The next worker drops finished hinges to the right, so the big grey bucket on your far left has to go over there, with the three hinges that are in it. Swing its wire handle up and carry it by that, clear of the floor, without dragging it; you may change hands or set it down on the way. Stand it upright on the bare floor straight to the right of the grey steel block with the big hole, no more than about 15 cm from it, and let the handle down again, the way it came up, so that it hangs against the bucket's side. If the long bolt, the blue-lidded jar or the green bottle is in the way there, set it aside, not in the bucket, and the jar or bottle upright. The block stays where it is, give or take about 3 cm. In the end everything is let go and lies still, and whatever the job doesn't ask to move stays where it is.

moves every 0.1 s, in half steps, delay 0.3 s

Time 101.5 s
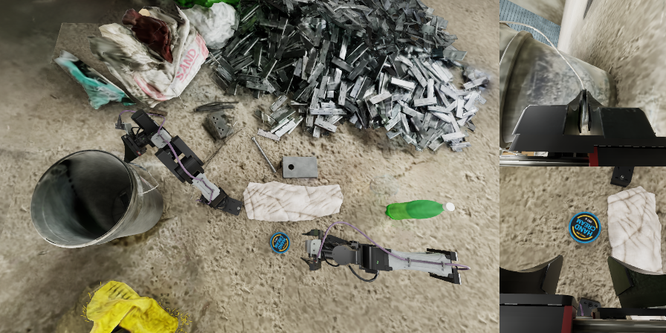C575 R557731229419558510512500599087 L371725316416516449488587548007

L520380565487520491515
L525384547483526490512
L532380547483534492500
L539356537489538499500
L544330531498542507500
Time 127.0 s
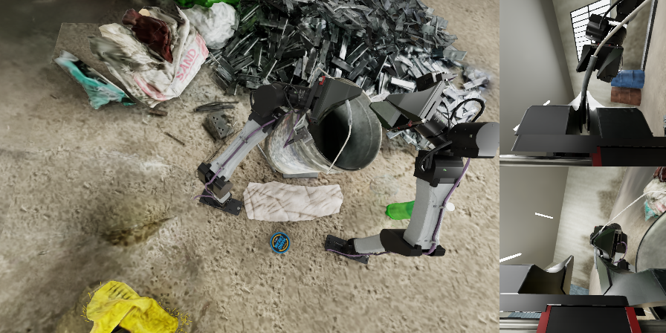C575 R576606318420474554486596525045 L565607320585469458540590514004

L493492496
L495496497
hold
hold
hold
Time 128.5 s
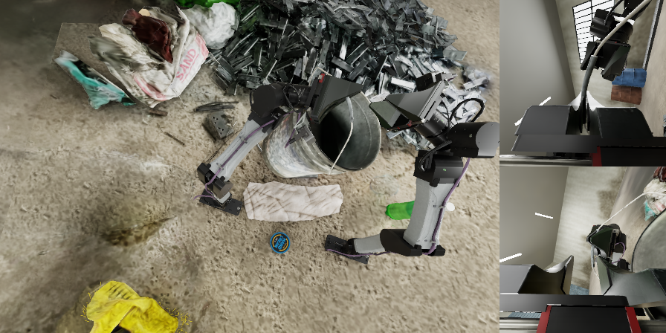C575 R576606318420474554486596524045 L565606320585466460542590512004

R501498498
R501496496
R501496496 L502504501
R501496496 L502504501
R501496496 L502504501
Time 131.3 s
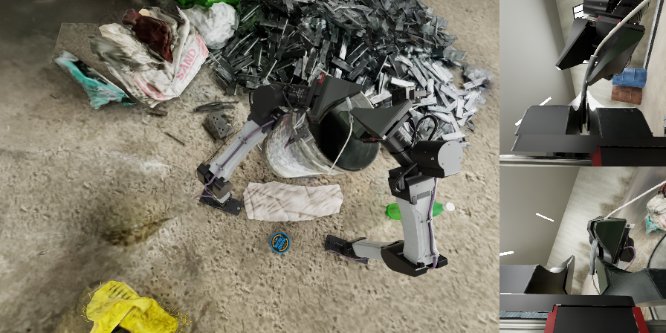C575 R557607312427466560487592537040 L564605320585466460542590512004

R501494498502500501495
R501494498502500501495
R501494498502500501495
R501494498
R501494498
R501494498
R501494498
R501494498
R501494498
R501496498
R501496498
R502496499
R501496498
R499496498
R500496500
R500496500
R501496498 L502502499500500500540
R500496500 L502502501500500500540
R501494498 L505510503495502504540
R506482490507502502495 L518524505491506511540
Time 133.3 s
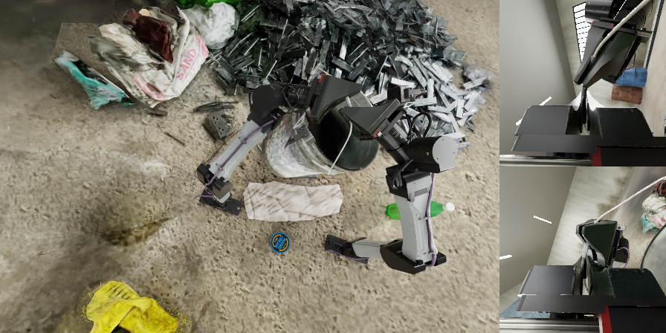C575 R556609315427469561489593534006 L564604320585465460543589513010

R505480488509502502495 L521526507489506513538
R506474484511502503495 L525534510488506516520
R509464479516502504495 L528538513486508518500
R509462479516502506495 L530538512488508518500
R509464479516502506495 L528538513488508518500
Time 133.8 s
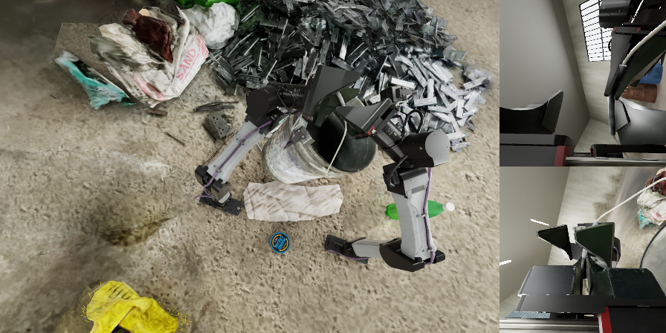C575 R555614317426474563490596527006 L561600319583461461549585519087

R509464479516502504495 L528536513488506518500
R508460477512500505495 L527534513490506515500
R508456475509500504495 L523532516489504513500
R508452475505500503495 L519528517491502511500
R508448475503500503495 L519526516492502510500
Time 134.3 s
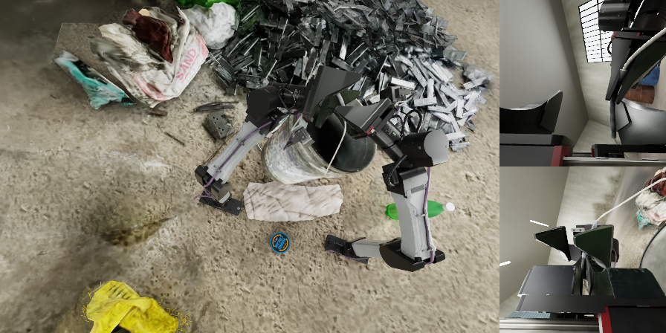C575 R555615318427475563491596527006 L561601318583462460548586518088

R508444475501498504495 L517524516494502508500
R507444473501498504495 L516522514494502508500
R507444473506498507495 L514520515495500505500
R509444471510498508495 L514518515495500505500
R509444471515498508495 L513516515495500504500
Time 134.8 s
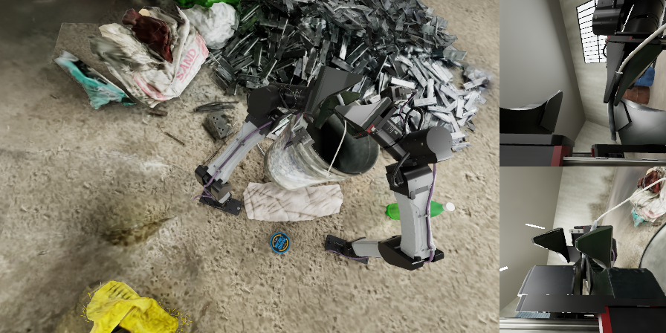C575 R555615319427481565494597521006 L562602318584464460546588516088

R509442471517498510495 L510514514
R509440471518498512495 L508512512
R508438469520498511495 L507508511
R510436468520498511495 L503504510
R508438469520498511495 L501502510
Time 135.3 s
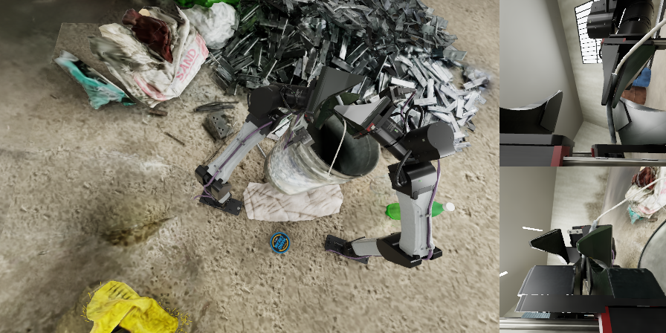C575 R555616319426487566496599515006 L563603318584465460544589514088

R507446473520498511495 L501502510
R505456482517498510495 L501502510
R504462484517498508495 L490504509
R504462484517498508495 L479508508500494500500
R504464484519500507495 L457508503500492500500
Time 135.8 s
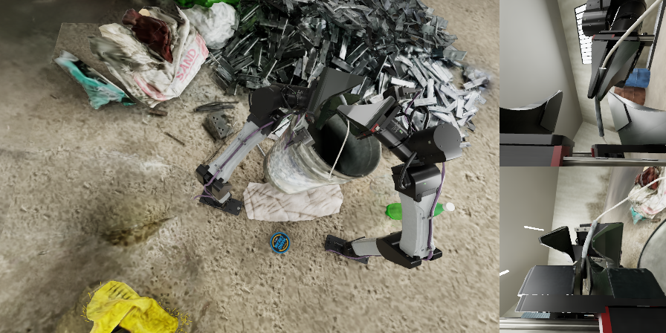C575 R555613317426485566494598517006 L564604318584465459544589514088

R504462484519500507495 L431500496503488497500
R506464486520500505495 L401478480507486494500
R511464487520500505495 L386462463512488490500
R520462488520502505495 L391458458514490492500
R528462490520504505495 L404466462511492495500
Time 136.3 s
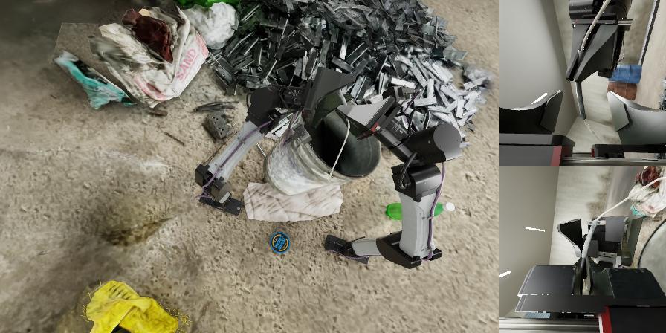C575 R555613317426485566493599515006 L562611325587466465539591510088

R543462490520504505495 L438478470508496498500
R558460492519506503495 L464486475
R575460492519508503495 L481488476
R583458485521510502495 L484490480
R592456479521510500495 L485490481
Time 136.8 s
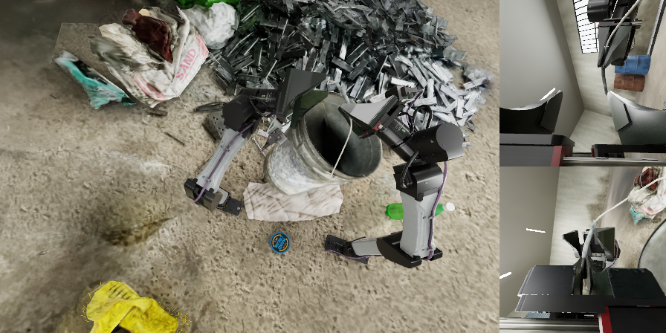C575 R558613319428485568493599515006 L546607322588464470542589517088

R593454474521508500495 L485490481
R575456471521504500495 L485490481
R571458472520504499495 L487492485
R572462474518504499495 L493496491
R570462475518504499495
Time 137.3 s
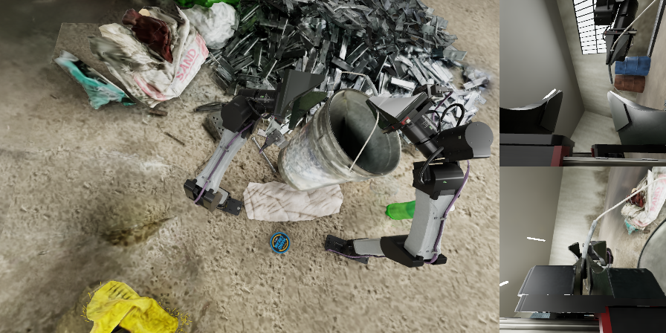C575 R577612323436485575495599515006 L545606321588464469542589517088

R574460473518504499495 L505504509
R573460472520504497495 L505504509
R566460469520504497495 L504504507
R569460473519504495495 L504504507
R572462476517506495495 L504504507
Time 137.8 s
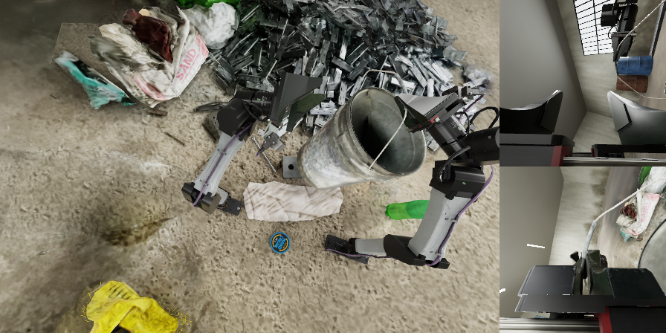C575 R594611325442485580496599515006 L543605318588464469543588520088

R569464479517506493495 L504504507
R576474489515508494495 L504504507
R584486502513510494495 L504504507
R587496515509512495495 L504504507
R596506525505514495495 L504504507
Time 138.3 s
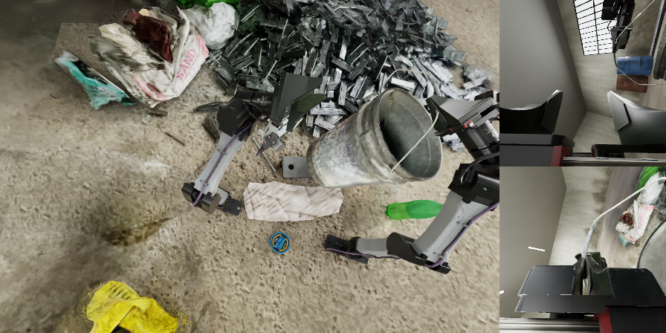C575 R609607320447483583497598518006 L543605318588464469543588520088

R602512532503514497495 L504504505
R601516536501516498495 L504502505
R606526539501518498495 L503502503
R610530538502518499495
R605532535502518499495
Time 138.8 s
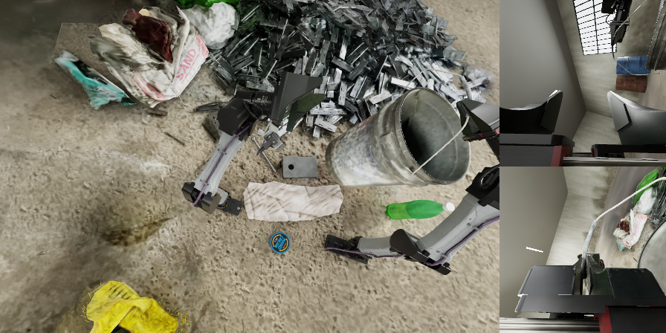C575 R623605317451481585501598522006 L543605319588464469542589519088

R604552538500518500495
R606578545499520502495
R598584548495518505495
R576586535497518505495
R545572514504516499495
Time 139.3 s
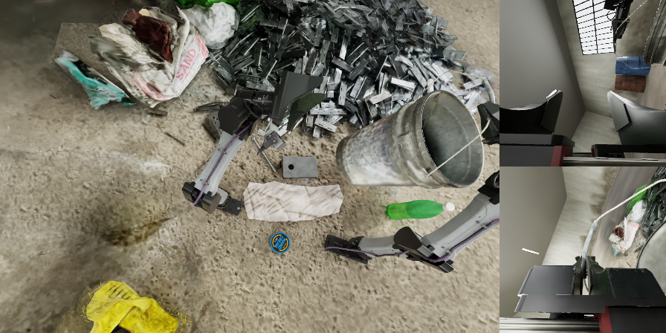C575 R636607316454481587505597524006 L544605319588464469542589518088

R526562503508516498495
R515548496509514495495
R513538496507514496495
R528544511502514499495
R537546521501516502495
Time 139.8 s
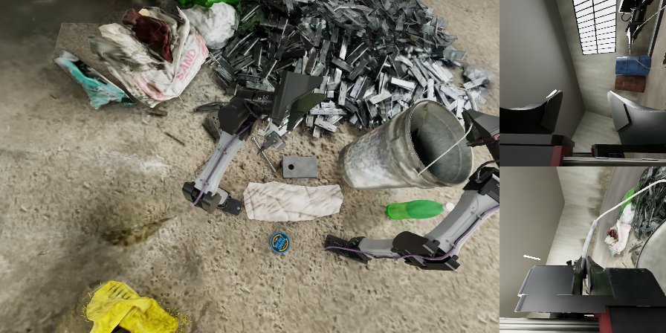C575 R646624321457483589502598520006 L544605319588464469542589518088

R543548528499516502495
R542548532497516503495
R541546534497518503495
R532546539495518504495
R520546544495518504495
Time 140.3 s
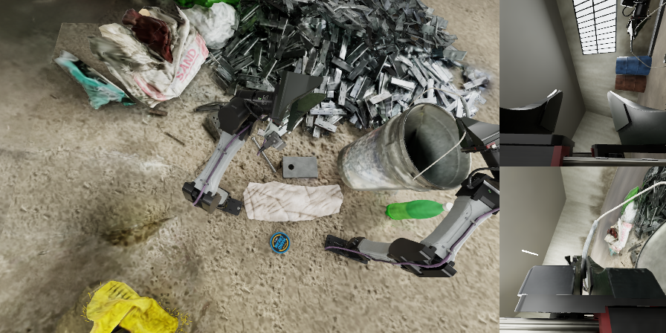C575 R642625317455481587504597524006 L544605319588464469542589519088

R506548550495520505495
R487548558495522505495
R476548563495524505495
R472544566495528504495
R472542564497532503495
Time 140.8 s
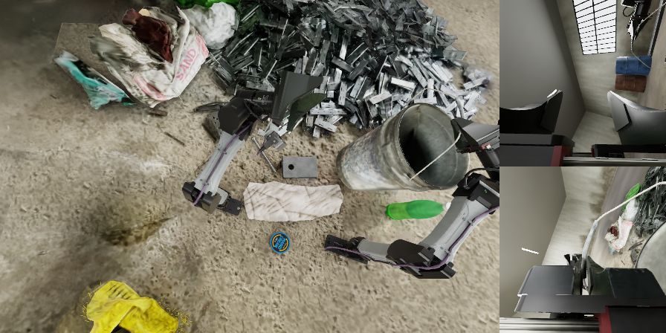C575 R638626317453481586504597524006 L544605319588464469542589519088

R474538557499532502495
R486536547498530501495
R493534543498528499495
R496534538498524499495
R493536533497520497495
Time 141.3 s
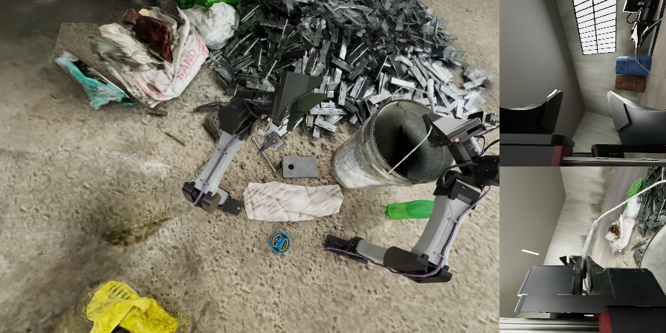C575 R624631324454481587502597523006 L544605319588464469542589519088

R493536529497516497495
R501532525497514497495
R500532523497514497495
R500532521496512495495
R495532520496510495495
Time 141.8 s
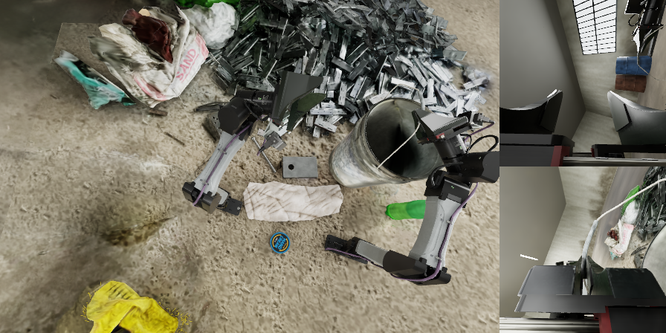C575 R620632327460481589503597523006 L544605319588464469542589519088

R493532519496510495495
R495532518496508495495
R494532516496508495495
R500530515497508497495
R502530514496506495495
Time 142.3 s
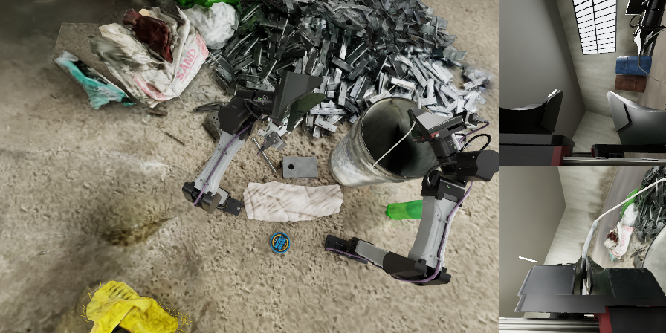C575 R618633329462481590504597522006 L544605319588465469542589519088

R504528513496506495495
R504528513496506495495
R504526513496506495495
R504528513496506495495
R506526513496506495495
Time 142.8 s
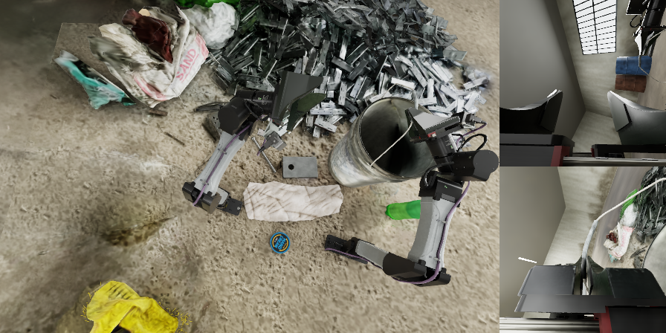C575 R617634329463481591504597522006 L544605319588465469542589519088

R508524512495504497495
R510522514495504497495
R510522514495504497495
R510522512
R507520511
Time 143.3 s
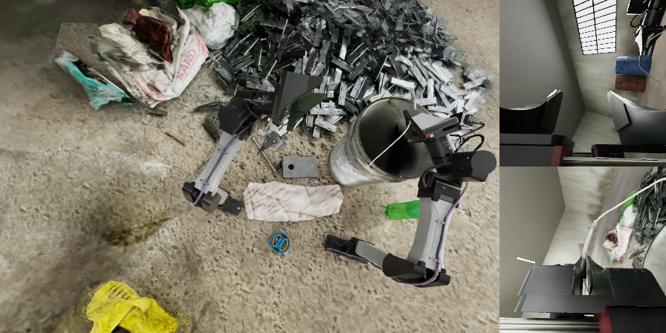C575 R616634329464481591505597523006 L544605319588465469542589519088

R505516509
R502514508
R504512507
R504510507
R502510508
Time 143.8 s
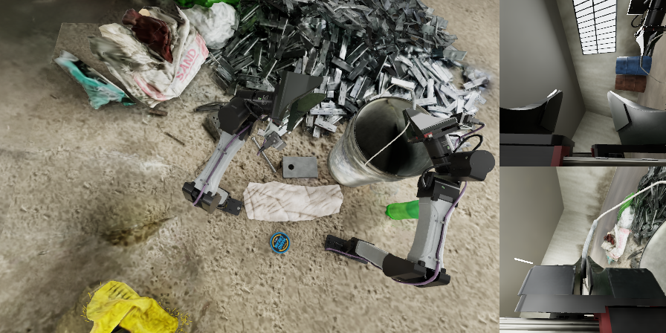C575 R616636329464481592507597523006 L544605319588465469542589519088

R502510506
R502510506
R502510508
R502510506
R502510506
R502510506
R502510506
R502510506
R477510515493498491495
R454510521490496480495
R432516531485496467495
R421522536483494461495
R435522526487494468495
R433530521487494466495
R427538520486492464495
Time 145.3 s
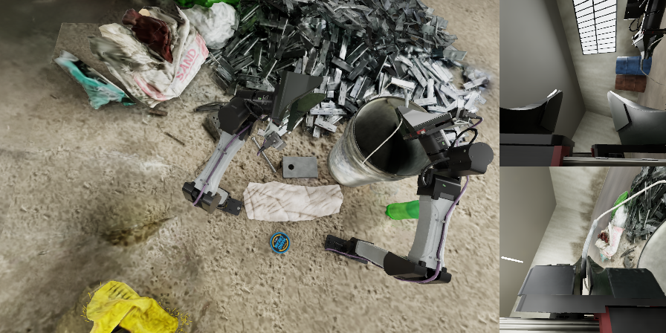C575 R610636332462489592517597519006 L544605319588464469542589519088

R433538521485492469495
R431548519485490467495
R426558518484488463495
R434556516483488469495
R431566515483488467495
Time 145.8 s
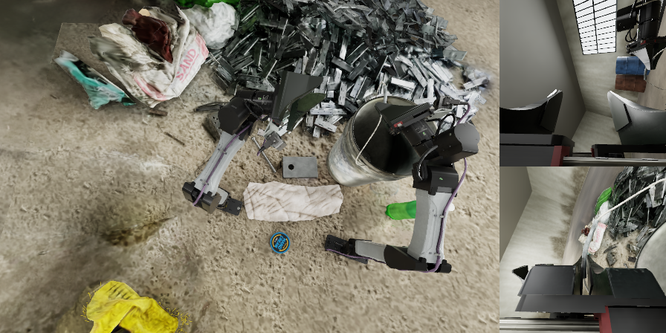C575 R598640336461504592539591512006 L544605319588464469542589519088

R428578516480486464495
R434574516481486468495
R435586514478486465495
R434596510476486459495
R444590507478486467495
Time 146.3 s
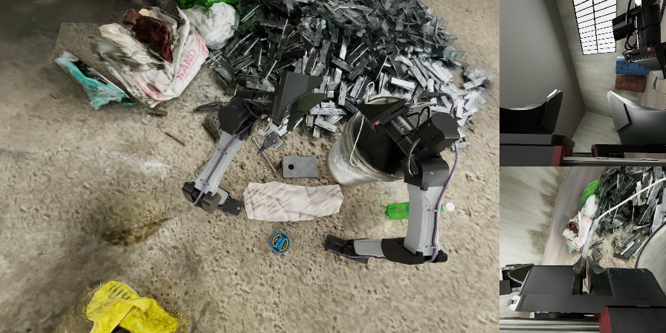C575 R587646339463519591557582507006 L544605319588464469542589519088

R448600506475486461495
R449606502473486456495
R448622500471486446495
R452632499468486443495
R461638494467486441495
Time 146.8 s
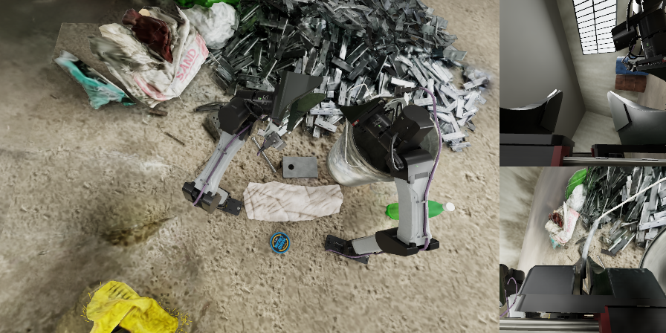C575 R579655341467531589573569503006 L544605319588464469542589519088

R468642490467486441495
R477646486466488439495
R485648481464488437494
R496654478463488433494
R503656474460488432494
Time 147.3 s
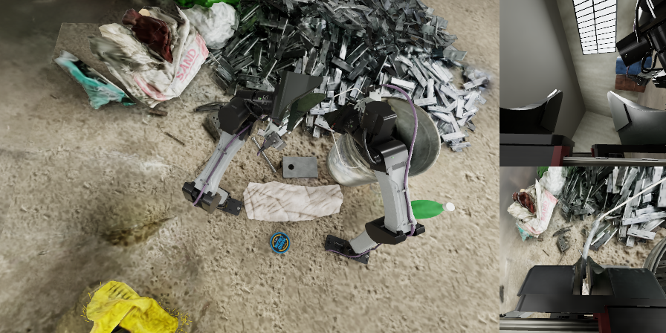C575 R572670343477548585589545499007 L544605319588464469542589519088

R515656471460488430494
R523660469457490429494
R534660464457490427494
R543658461456492425494
R553652458456492425494
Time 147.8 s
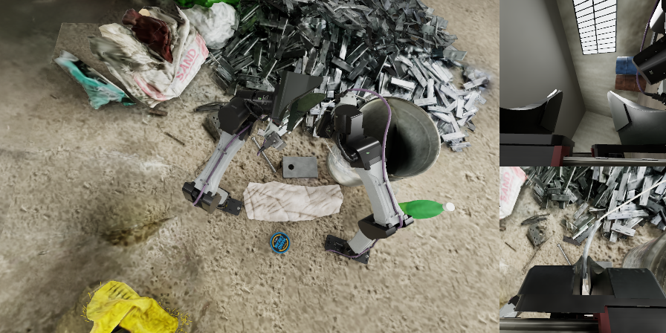C575 R569685343492559581599517498007 L544605319588464469542589519088

R559646459457494427494
R567638457457494427494
R575632456459496426494
R585624454458496424494
R591618452458498424494
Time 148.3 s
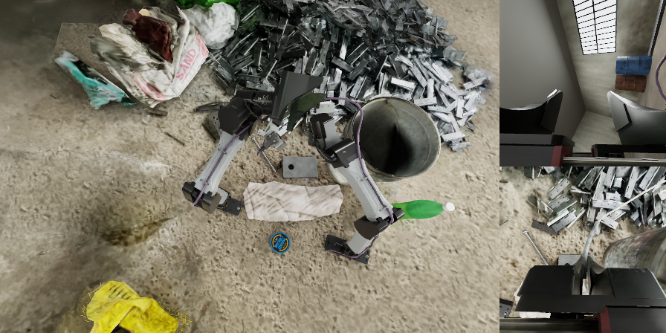C575 R572703340511567574599483501007 L544605320588464469542589519088

R597606453460498424494
R597594454461498428494
R588578457466500437494
R581562461469500446494
R575554465472500450494
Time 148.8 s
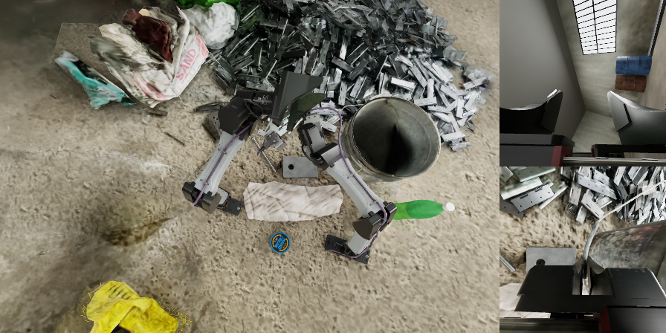C575 R580718336532567567588452506007 L544605320588464469542589519088

R573548465472500452494
R568542467474502457495
R558534471475502463495
R558532471476502465495
R560534469473502464495
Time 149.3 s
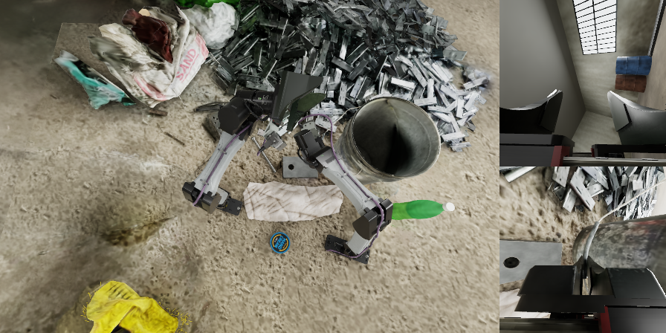C575 R587725333544564563576436511006 L544605320588464469542589519088

R565538465473502462495
R567536463473502462495
R563534464471502464495
R556528468475504470539
R550524470477504475539
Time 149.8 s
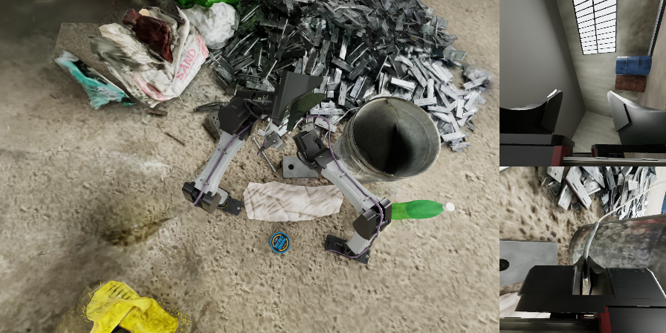C575 R590727333548561563572431511006 L544605320588464469542589519088

R547526468475504478528
R537534461474504482500
R530538459473504485500
R528538457473504487500
R525532462476504488500
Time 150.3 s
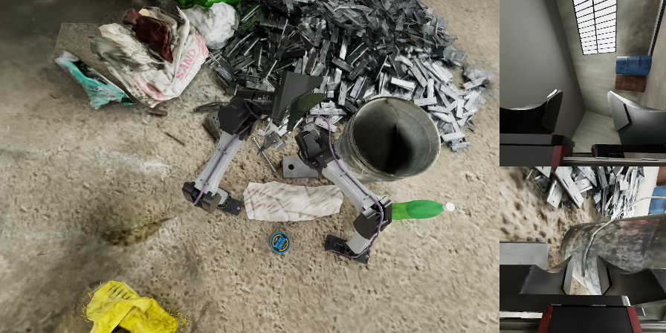C575 R594726334553557563566426511044 L544605320588464469542589519088

R520528467478502489500
R515522473481502493500
R511518478486502494500
R511518478486502494500
R511514480488502493500
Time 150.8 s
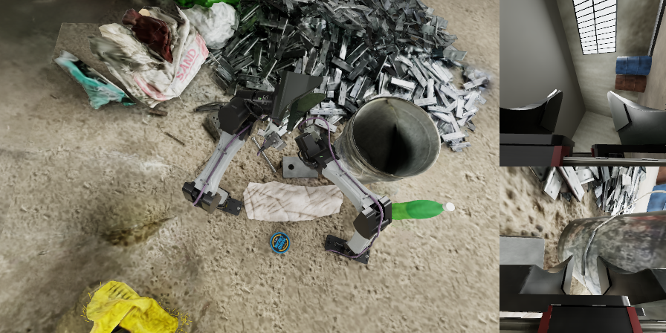C575 R596728332555558560564424515044 L544605320588464469542589519088

R510510483488502495500
R510508485491502496500
R509506487493502496500
R509502489493500496500
R508502492493500496500
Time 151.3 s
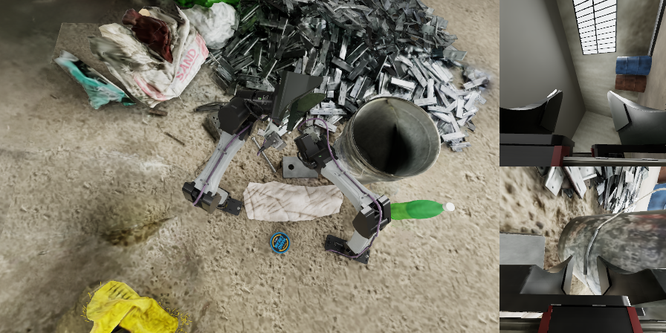C575 R596730331556559558563424517044 L544605320588464469542589519088

R508502492495500497500
R509500493
R509500495
R509500495
R507500496
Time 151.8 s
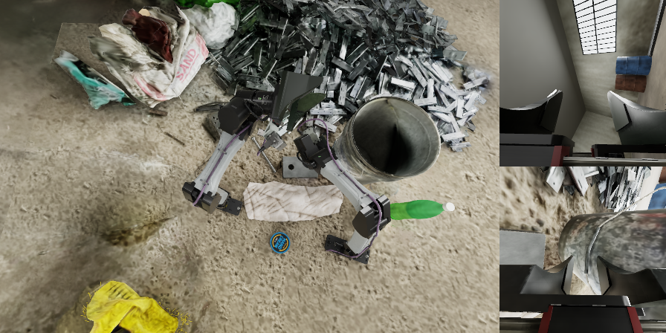C575 R596730330556560557563424518044 L544605320588464469542589519088

R507500496
R507500496
R507500496
R507500496
R507500496
R507500496
R499494502
R491486507
R474472520
R455456533
R439442548509500502500
R422434557517500508500
R433452541517498510500
R446472523515496510500
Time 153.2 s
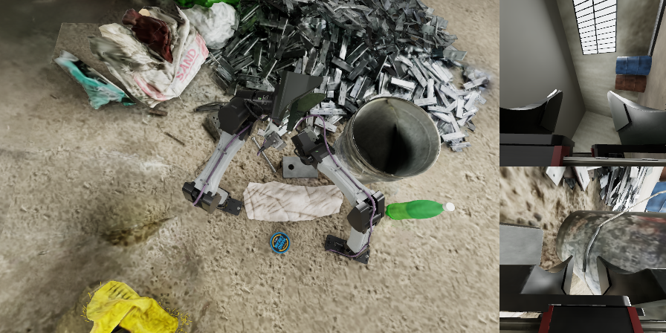C575 R595728331560562551559423524044 L544605320588464469542589519088

R455484510513496509500
R453486517518494512500
R451486524522494513500
R449486526523494514500
R454486527523496514500
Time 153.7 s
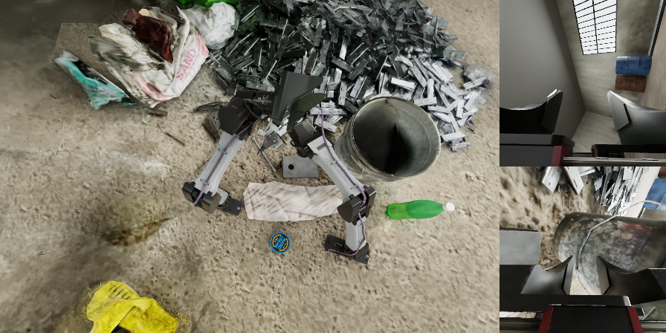C575 R593723334563561548557422525044 L544605320588464469542589519088

R464488529521498515500
R478494525518500512500
R489502520510500508500
R492502515507500504500
R496502509
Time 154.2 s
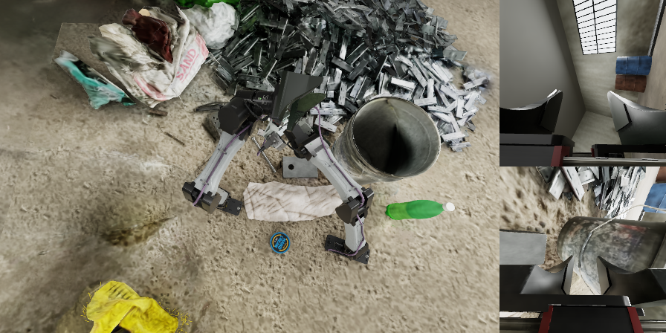C575 R588721335560561552559422523044 L544605320588464469542589519088

R499502504
hold
hold
hold
hold
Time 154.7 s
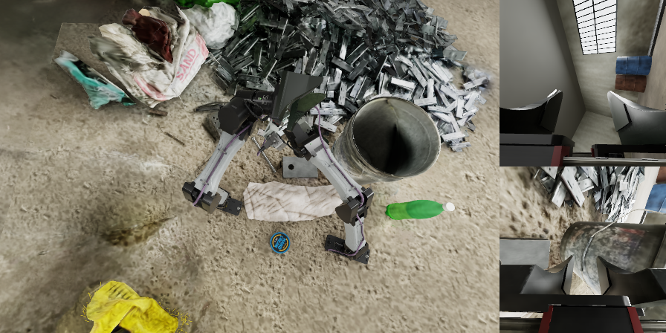C575 R587721337558560555562423519044 L544605320588464469542589519088

hold
hold
hold
hold
hold
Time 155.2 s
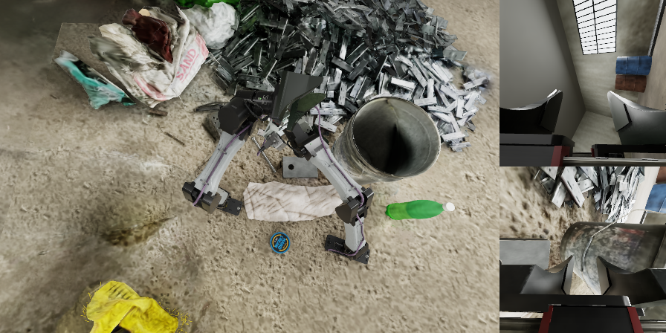C575 R587721337558560556562423518044 L544605320588464469542589519088

hold
hold
hold
hold
hold
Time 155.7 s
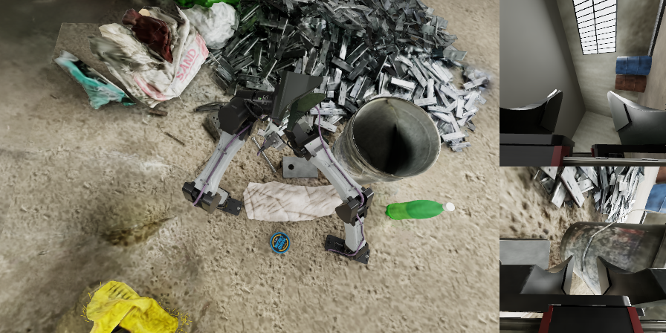C575 R587721337558560556561423518044 L544605320588464469542589519088

done
